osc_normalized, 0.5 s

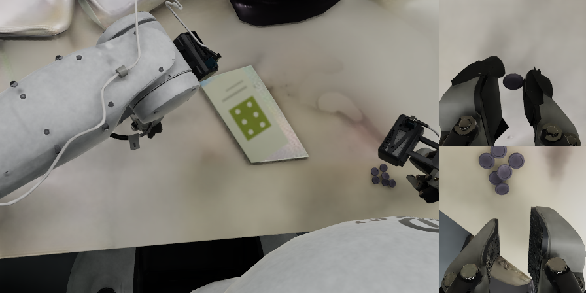R 203 -290 78, 10 5 -99, 81 -59 5, 20. L 298 158 53, -1 -1 -100, -84 -55 1, 12. Camera 139 196 842, 14 -20 -97, -3 -98 20

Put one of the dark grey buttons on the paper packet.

[-0.020, 0.003, -0.044, -0.031, 0.042, 0.055, 0.69, 0.076, -0.354, -0.023, 0.007, 0.001, -0.096, 0.86]
